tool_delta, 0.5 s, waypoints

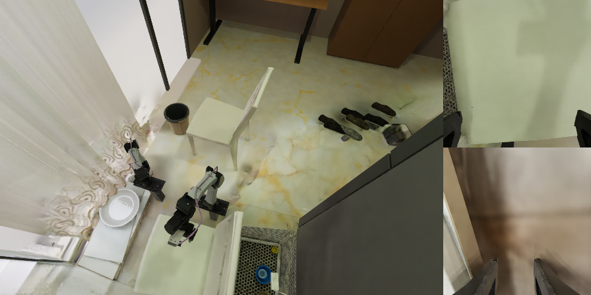R -711 1801 705, -33 79 -52, 41 62 67, 28. L -205 1171 172, -14 89 -44, -94 1 33, 90. Camera 1812, 0 85 52, 100 0 0

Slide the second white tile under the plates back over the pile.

R483499526496497496519 L500500500
